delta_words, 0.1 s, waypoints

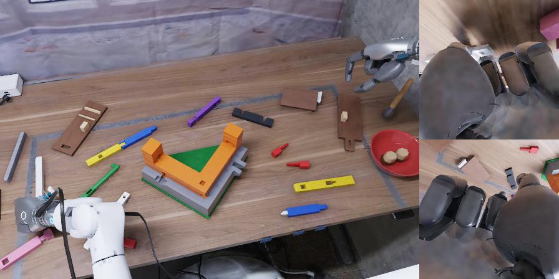R 365 616 588, -34 93 -13, 19 -7 -98, 29, tips -31 -138 248, -31 -178 250, -8 -135 151, 11 -139 143, 32 -146 135. L -482 872 390, -21 80 56, -93 1 -37, 15, tips -19 155 237, -19 177 238, 0 141 147, 18 145 139, 35 150 128. Camera 883, 0 83 56, 100 0 0

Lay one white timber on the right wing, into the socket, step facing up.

R right 1 tipaway 0 open 1 L up 40 away 2 tipaway 1 tipleft 1 close 15
